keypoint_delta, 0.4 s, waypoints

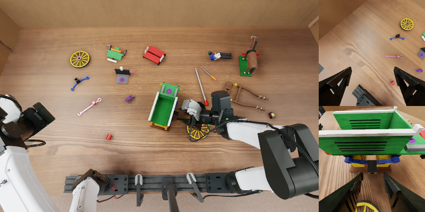R 89 734 211, -80 54 24, 30 2 95, 47. L -403 560 137, -35 85 39, 74 0 67, 92. Camera 791, 0 95 32, 100 0 0

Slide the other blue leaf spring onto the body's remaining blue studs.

R516495494497497497498494506 L500500500500500500500500500
